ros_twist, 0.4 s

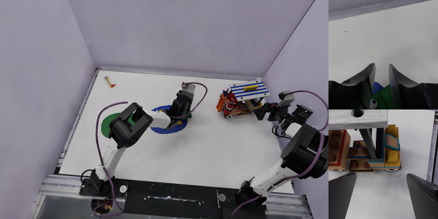R 428 -455 123, 89 27 -36, 26 -96 -7, 86. L 476 -52 107, 92 -31 -22, -32 -95 0, 27. Camera -135 50 882, 56 2 -83, 7 -100 3

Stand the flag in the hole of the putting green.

right_twist: {linear: {x: -0.002, y: 0.000, z: -0.002}, angular: {x: 0.01, y: 0.01, z: 0.00}}
right_gripper: {position: 0.085}
left_twist: {linear: {x: 0.034, y: 0.105, z: -0.017}, angular: {x: -0.01, y: 0.06, z: 0.19}}
left_gripper: {position: 0.028}
